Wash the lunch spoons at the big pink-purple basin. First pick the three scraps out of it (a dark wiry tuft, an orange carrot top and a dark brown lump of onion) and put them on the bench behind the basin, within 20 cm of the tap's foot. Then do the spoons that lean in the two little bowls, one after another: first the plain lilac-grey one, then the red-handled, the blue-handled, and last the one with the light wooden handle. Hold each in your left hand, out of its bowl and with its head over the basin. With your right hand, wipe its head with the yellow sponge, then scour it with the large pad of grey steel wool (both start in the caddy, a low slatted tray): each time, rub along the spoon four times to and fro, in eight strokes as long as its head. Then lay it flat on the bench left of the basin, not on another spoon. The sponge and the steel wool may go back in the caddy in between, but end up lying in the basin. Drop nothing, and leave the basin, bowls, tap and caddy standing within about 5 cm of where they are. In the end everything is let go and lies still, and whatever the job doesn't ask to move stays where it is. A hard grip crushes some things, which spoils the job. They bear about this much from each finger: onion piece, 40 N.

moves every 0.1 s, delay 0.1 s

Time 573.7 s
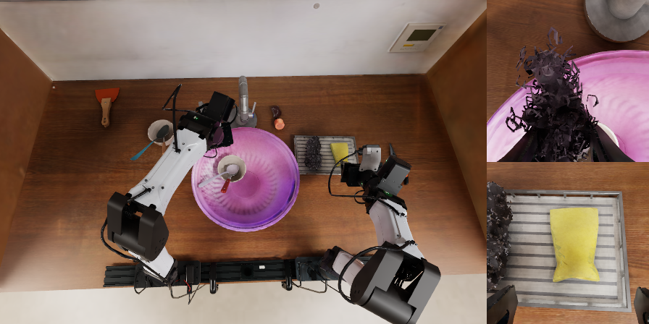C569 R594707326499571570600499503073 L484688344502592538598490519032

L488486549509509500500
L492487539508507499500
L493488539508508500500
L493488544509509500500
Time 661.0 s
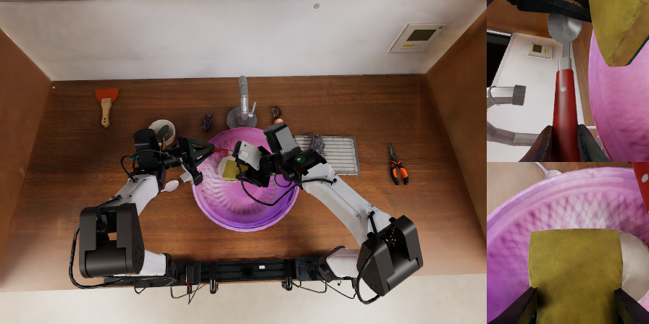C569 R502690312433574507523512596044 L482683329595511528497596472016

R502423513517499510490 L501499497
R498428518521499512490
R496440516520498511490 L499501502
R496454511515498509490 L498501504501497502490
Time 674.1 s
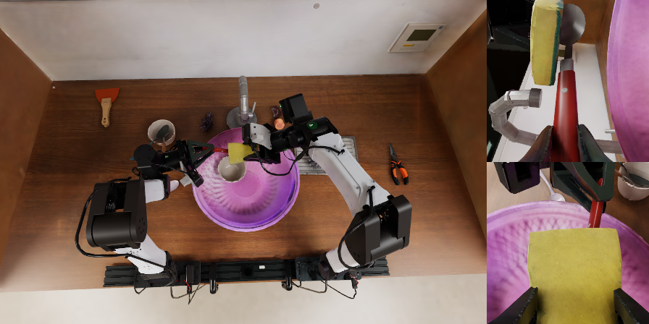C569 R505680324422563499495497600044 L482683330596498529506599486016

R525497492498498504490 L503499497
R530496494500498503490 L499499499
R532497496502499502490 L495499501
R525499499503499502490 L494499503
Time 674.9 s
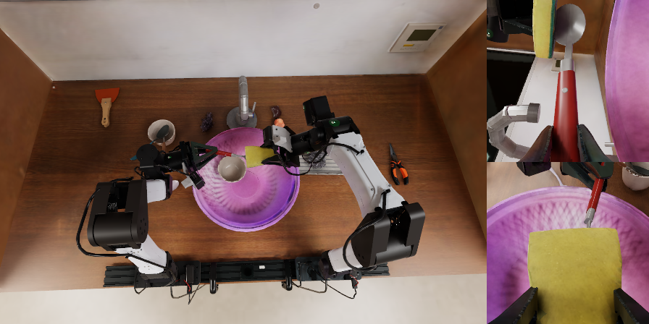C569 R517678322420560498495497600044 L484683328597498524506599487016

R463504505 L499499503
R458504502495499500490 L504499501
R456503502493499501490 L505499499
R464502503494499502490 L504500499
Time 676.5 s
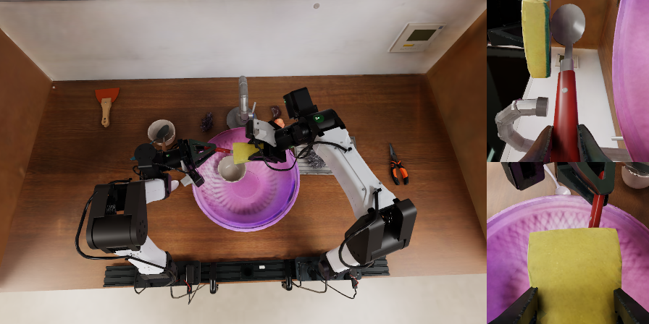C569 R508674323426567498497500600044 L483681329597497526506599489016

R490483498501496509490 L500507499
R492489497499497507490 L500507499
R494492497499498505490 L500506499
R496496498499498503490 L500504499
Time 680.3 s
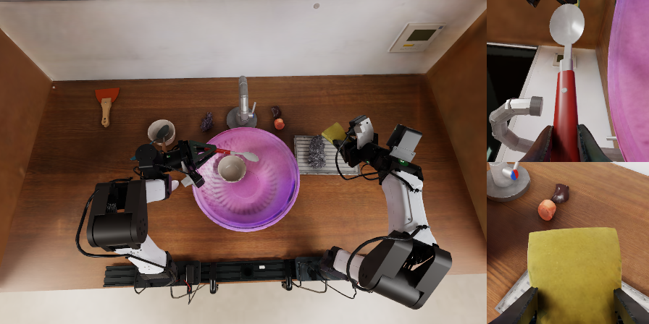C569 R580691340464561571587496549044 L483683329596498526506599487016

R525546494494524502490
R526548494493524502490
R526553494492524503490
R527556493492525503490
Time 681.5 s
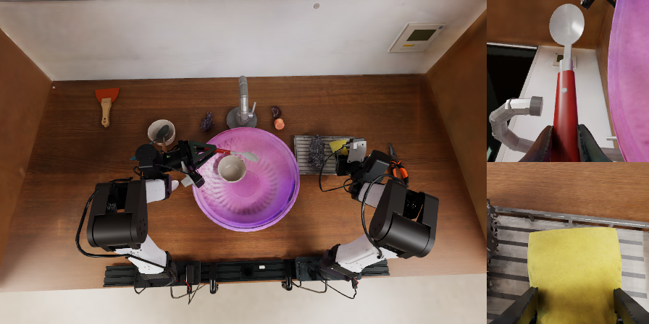C569 R593726342493563577599499511043 L483683329596498526506599487016

R504510490497506501490
R504507491497505500490
R504508490497505500531
R504508490497505500531
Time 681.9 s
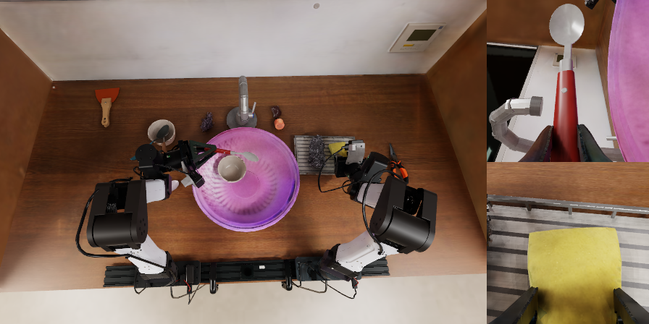C569 R593727342493563577600499510054 L483683329596498526506599487016

R503506491497504500519
R503503495499503500500
R503500498
R502499499
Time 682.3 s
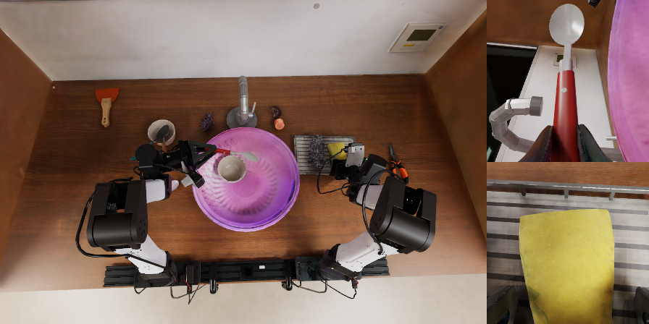C569 R593728340496565576600499506073 L483683329596498526506599487016

hold
hold
R500481500
R500464500
R501440502500501499500
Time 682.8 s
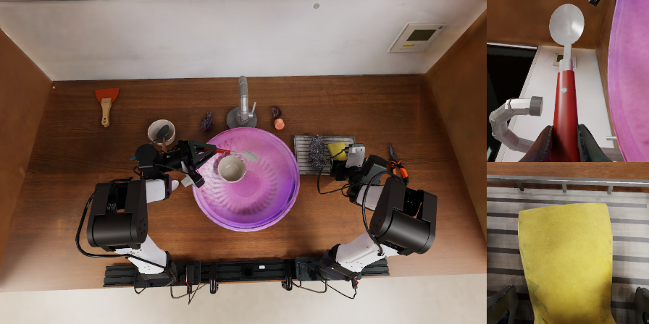C569 R593727337495569573600502506073 L483683329596498526506599487016

R503423509501502497500
R490425508501504495509
R473436501500505495509
R462461493498505497510
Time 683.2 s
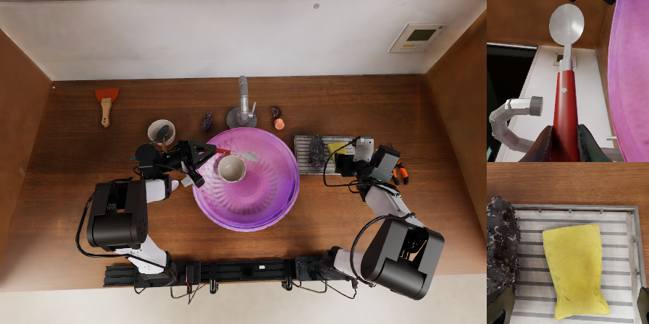C569 R588708334497573568600501503081 L483683329596498526506599487016

R465476492498506497507
R471485493499507498500
R478490493499507498500
R482493491499506499500
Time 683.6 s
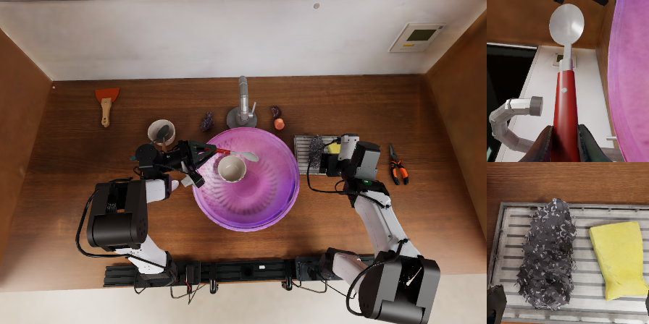C569 R575703331501575566600499500087 L483683329596498526506599487016

R484497490498505499500
R485498491498504499500
R487498492498503499500
R490498493498503500500
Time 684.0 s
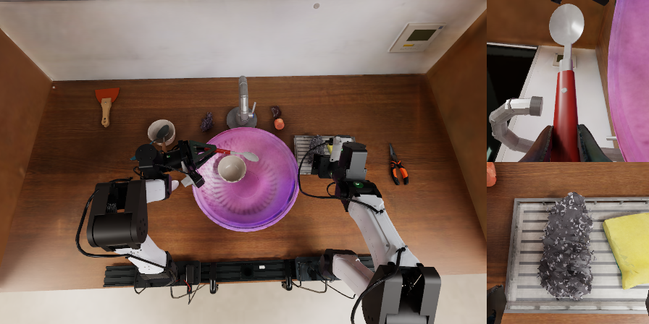C569 R571703329503577564600498497087 L483683329596498526506599487016

R491497494
R490497495
R489496495
R490497494499501499500
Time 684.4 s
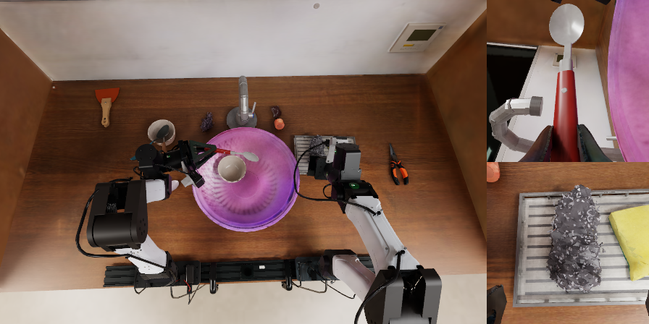C569 R568703328504577563600499496087 L483683329596498526506599487016

R492498495
R495497497
R497496499
R497496499
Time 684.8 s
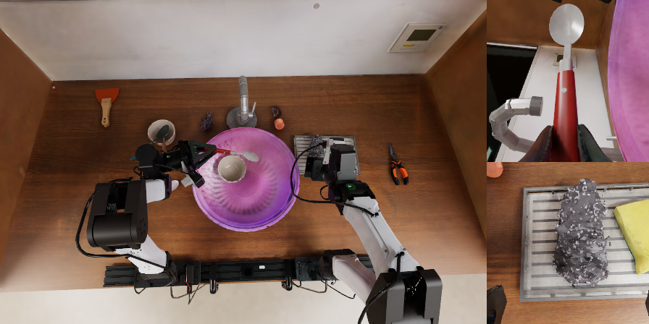C569 R567703327505578562600498494087 L483683329596498526506599487016

R497496499
R497496499
R497496500
R498496501
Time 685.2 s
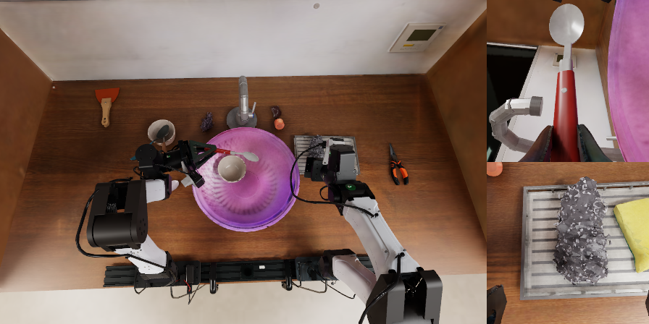C569 R567703326505578562600498495087 L483683329596498526506599487016

R499497501
R500497502
R500497502
R500497502
R500497502
R500498502
R500497502
R500498502
R500498502
R500498502
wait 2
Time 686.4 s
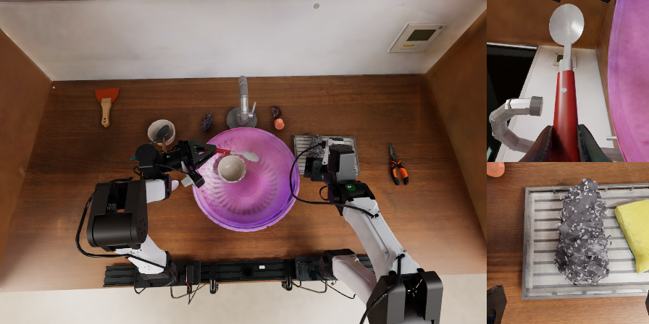C569 R567702326505578562600497495087 L483683329596498526506599487016

hold
hold
R514500504503500500496
R529500507506500500500
R531502506506499500500
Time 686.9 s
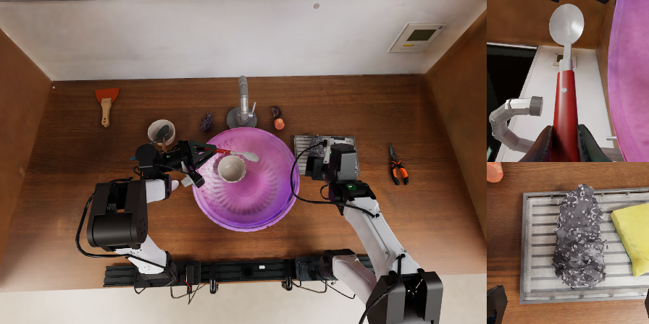C569 R571700329508574566600498491084 L483683329596498526506599487016

R519518510507497500500
R508531516509496500500
R503539511505496501500
R492549505500497501500
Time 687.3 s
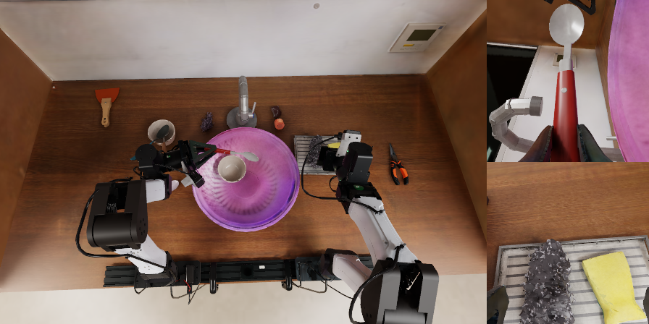C569 R578702339509560579599498490084 L483683329596498526506599487016

R482546507501498501500
R477547508500499502500
R484541498496500502500
R493540493495502501500
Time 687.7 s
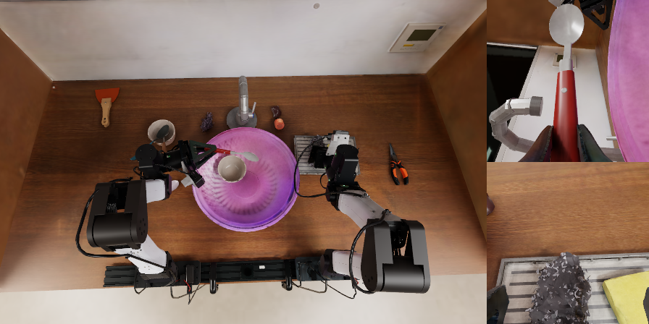C569 R572710345506556583600499494084 L483683329596498526506599487016

R496536492496503501500
R495540491495502501500
R497534488494502501500
R500530487494501500495
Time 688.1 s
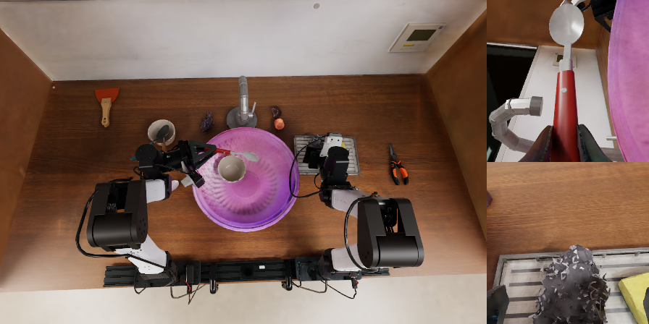C569 R571716347507555584600499492083 L483683329596498526506599487016

R500527488495501500495
R500528487495501500495
R500529486494501500500
R499527486494501500500
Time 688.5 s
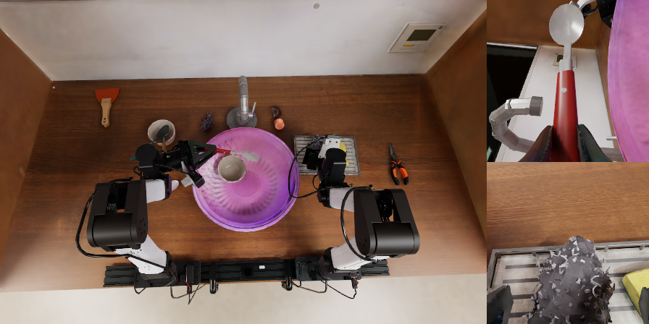C569 R571719347507554584600499492078 L483683329596498526506599487016

R499526487495500501500
R499526486495500501500
R499524486494500501500
R499521486494500501500
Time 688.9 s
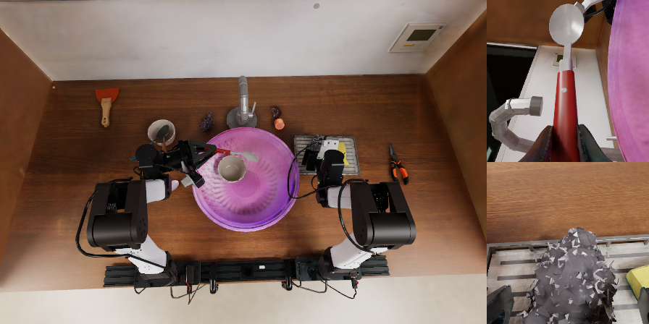C569 R571722347508555583600499492078 L483683329596498526506599487016

R499517487495500501500
R499517487495500501495
R499517487495500501495
R499517487495500501495
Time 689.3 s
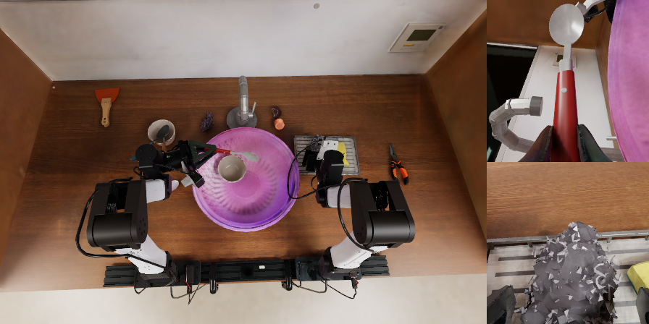C569 R571724346508556582600499491073 L483683329596498526506599487016

R499513489496500501495
R499507494498500500495
R499502497500500500495
R499501499500500500495
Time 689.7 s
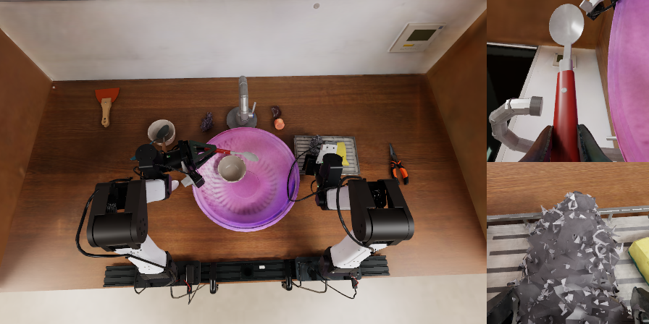C569 R571726344508558581600499491067 L483683329596498526506599487016

R500501499500500500495
R500501500500500500495
R500501500500500500495
R500500500500500500495
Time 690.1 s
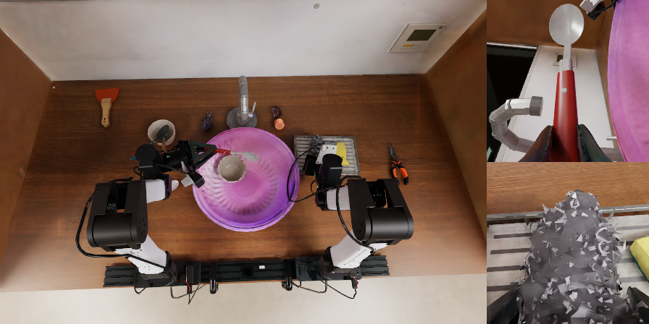C569 R571726344507558581600499491061 L483683329596498526506599487016

R500500500500500500495
R500500500500500500495
R500500500500500500495
R500500500500500500495
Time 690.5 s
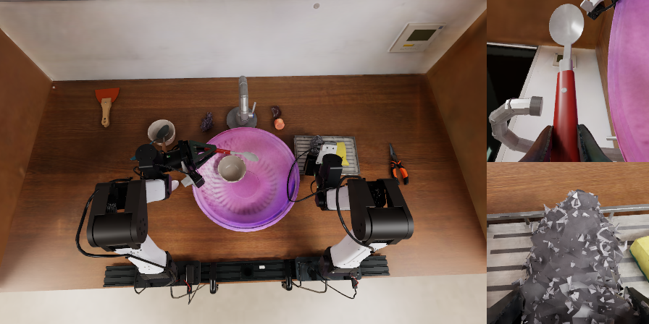C569 R571726344507558581600499491059 L483683329596498526506599487016

R500500500500500500508
hold
hold
hold
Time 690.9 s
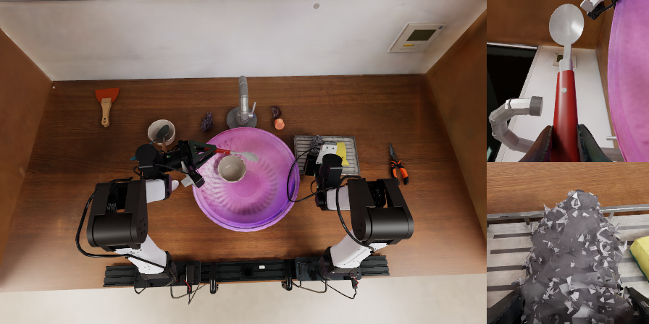C569 R571726344507558581600499491058 L483683329596498526506599487016

hold
R499484499500499500490
R498468498500497500490
R493448499501489499490
R488431505505482499490
R483421510508476500490
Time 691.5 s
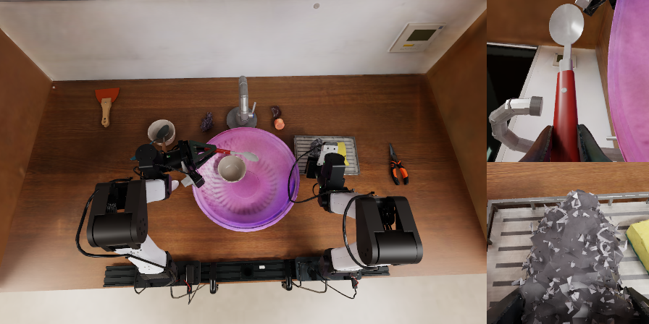C569 R569720338503566575600499497058 L483683329596498526506599487016

R482416512510473500490
R480417509510471499490
R478418507509469499490
R478417506510469499490
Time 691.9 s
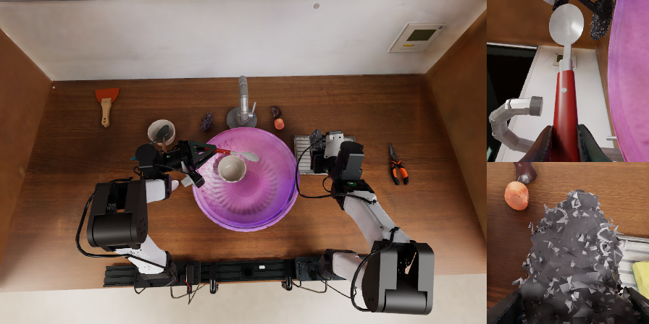C569 R565700338484567573598502520058 L483683329596498526506599487016

R478415505511468499490
R477416502511468499490
R477417500511468499490
R472424497511469500490
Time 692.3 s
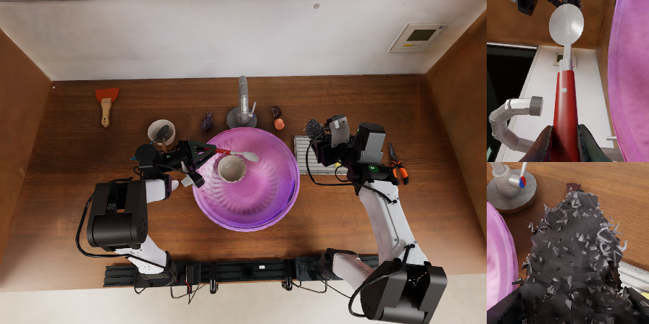C569 R560680337464567565589503546058 L483683329596498526506599487016

R469434496511469500490
R463451492509470500490
R458461490508471500490
R464470491508477500490
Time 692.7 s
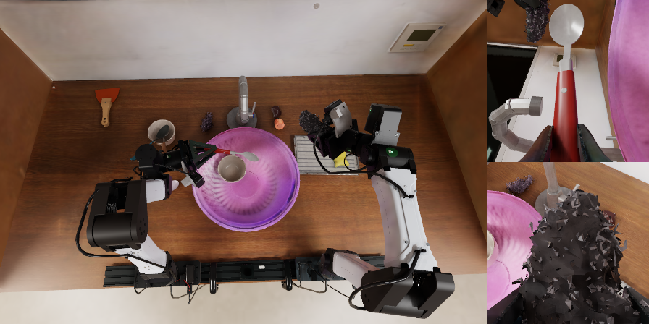C569 R551667335448566554573502568058 L483683329596498526506599487016

R464476490508479501490
R461480488506479501490
R461482487505480502490
R460484488505480502490
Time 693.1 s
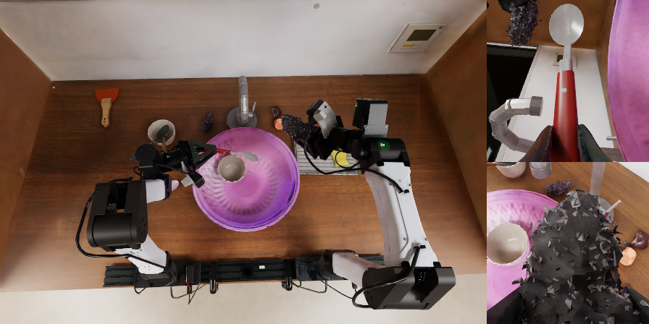C569 R539665331437565543557501582058 L483683329596498526506599487016

R459486486505480502490
R461486487505481502490
R461490486504480502490
R460493487504480502490
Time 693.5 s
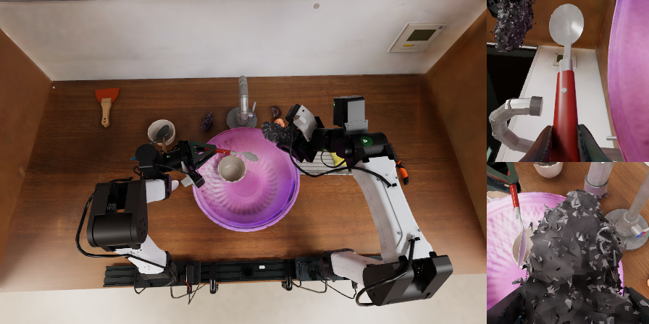C569 R528665328432565532544501590058 L483683329596498526506599487016

R462495487504481503490
R468500489504483503490
R474501491505485503490
R477503493504487503490
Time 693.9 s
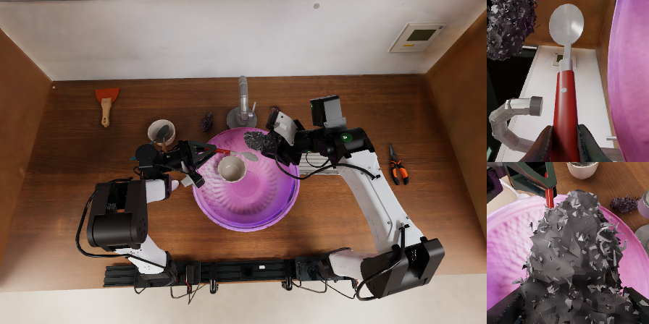C569 R518669325428566521529501596058 L483683329596498526506599487016

R484502494503490503490
R491505495502493503490
R495507495502495503490
R495508495501495503490
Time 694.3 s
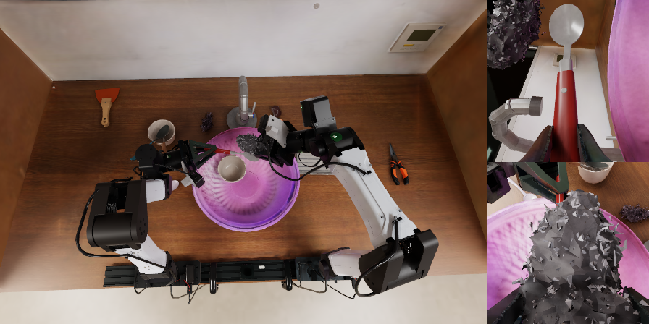C569 R515672325427565518524499597058 L483683329596498526506599487016

R496506495501496503490
R495504495501496503490
R496504495501496503490
R496504495501496503490
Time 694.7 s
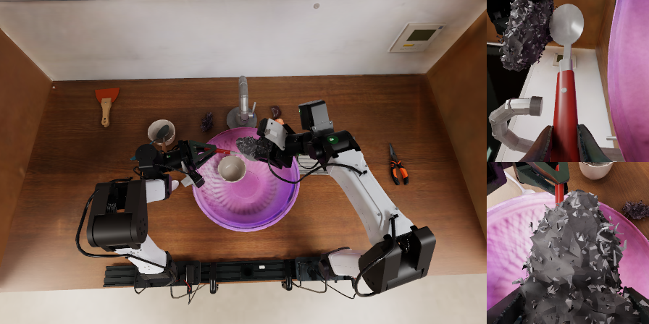C569 R514676325426565518523499597058 L483683329596498526506599487016

R496504495501496503490
R497502495500496502490
R497501494500497502490
R497500494500497502490
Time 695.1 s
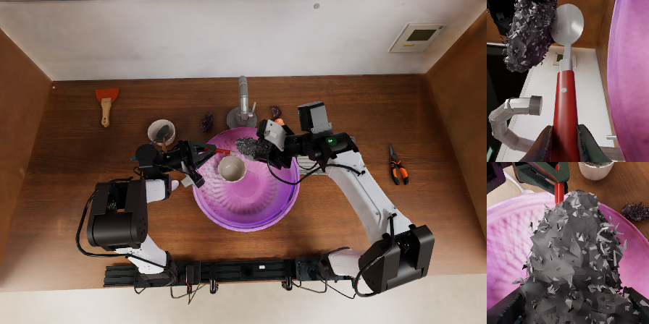C569 R514677325426564518523498597058 L483683329596498526506599488016

R497501494499497502490
R498501493499497502490
R498500494499497502490
R498500494499497502490
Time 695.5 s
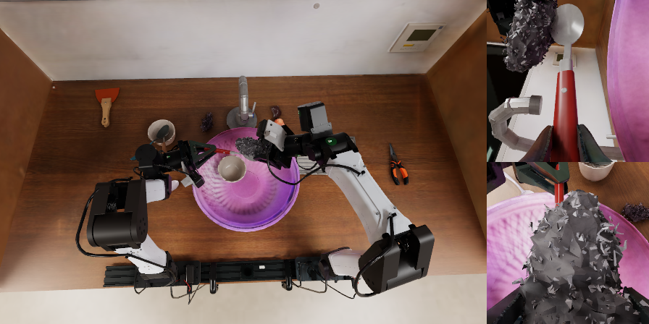C569 R514677325425564518522499597058 L483683329596498526506599487016

R498500495500497501490
R499500496 L499498501
R499500496 L500498501
R499500497 L500498501
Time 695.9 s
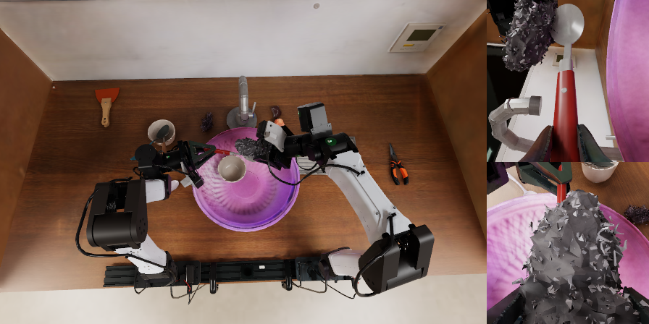C569 R514677324425564517521498598058 L483683329597498526506599487016

R508500494 L500498501
R517500492 L500498501
R519500493 L500498501
R517500495 L500498502
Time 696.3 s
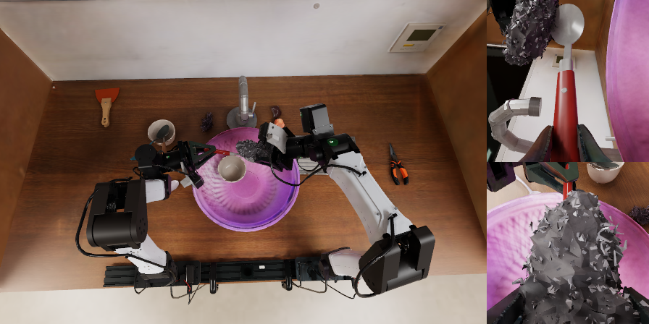C569 R515677322423562514518500598058 L483683328597498525506599487016

R505501501 L499498503
R494501505501502498490 L499498503
R482503509500503497490 L499499502
R472504512499503497490 L499498501
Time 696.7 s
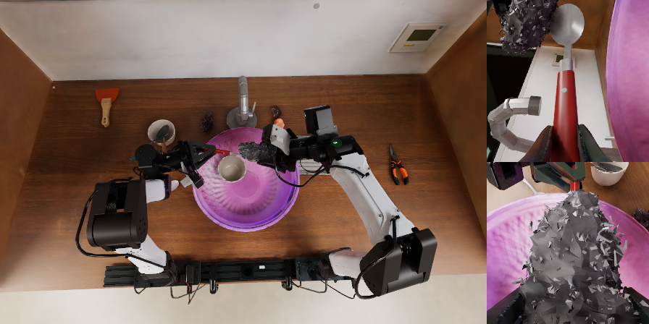C569 R514676322422560514516497599058 L483683329596498527506599486016

R470507514498504497490 L500499500
R472508517497506496490
R477509513496505497490 L504498496502503501490
R481510508495504497490 L508498492502505501490
